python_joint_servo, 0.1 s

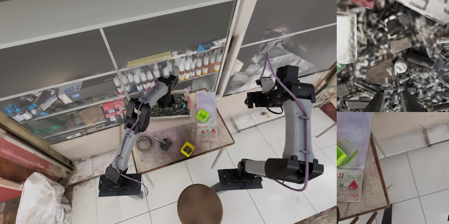R joints -13 74 91 -80 -6 -11, 271 -354 310, 45 1 -89, 0 -100 -1, 90. L joints -31 144 128 -72 -1 -45, 422 59 46, 3 0 -100, 24 -97 1, 14. Camera -144 68 947, 51 -2 -86, -5 -100 0
right.servo_j([-0.229, 1.299, 1.585, -1.397, -0.110, -0.200])
right.gripper.move(0.090)
left.servo_j([-0.544, 2.515, 2.227, -1.261, -0.014, -0.782])
left.gripper.move(0.014)

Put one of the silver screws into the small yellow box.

left.servo_j([-0.530, 2.532, 2.240, -1.265, 0.006, -0.761])
left.gripper.move(0.012)
